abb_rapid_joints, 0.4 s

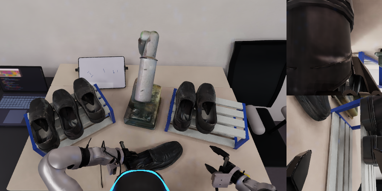R joints -34 -111 83 14 -2 -59 -36, 223 -291 131, 75 51 -42, 52 -7 85, 86. L joints -113 61 -131 -25 83 -1 4, 248 13 75, 21 -69 -70, 90 42 -13, 7. Camera 1 3 837, 61 -3 -79, -2 -100 2
T_ROB_R: MoveAbsJ [-34.1,-110.7,83.4,13.7,-1.7,-59.0,-35.9], vmax, fine, tool0;
T_ROB_R: g_MoveTo 86.1;
T_ROB_L: MoveAbsJ [-112.7,61.2,-130.9,-24.8,82.6,-1.2,3.6], vmax, fine, tool0;
T_ROB_L: g_MoveTo 7.1;

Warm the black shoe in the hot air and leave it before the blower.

T_ROB_R: g_MoveTo 86.4;
T_ROB_L: MoveAbsJ [-111.7,60.6,-120.1,-44.1,58.0,2.1,-23.7], vmax, fine, tool0;
T_ROB_L: g_MoveTo 0.0;
